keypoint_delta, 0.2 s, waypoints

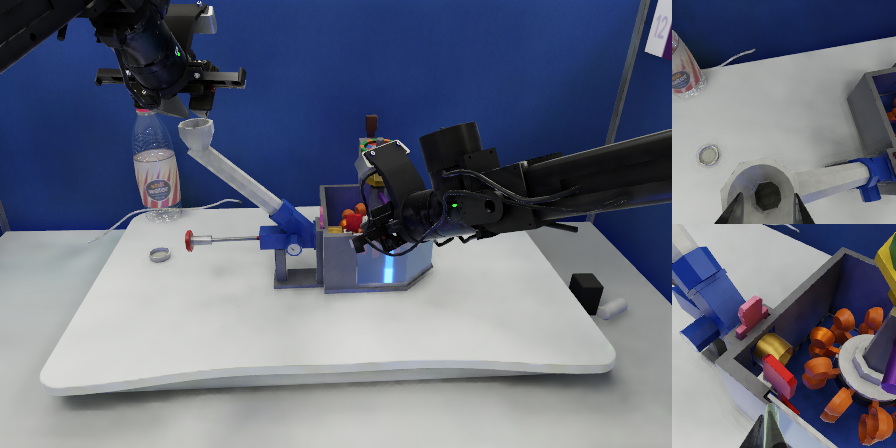R 44 344 620, -58 50 65, 75 0 66, 0. L -180 196 654, 10 71 70, 99 0 -14, 26. Camera 465, 0 48 88, 100 0 0

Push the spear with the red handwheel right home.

R500500500500500500500500500 L500500500496500501504500499
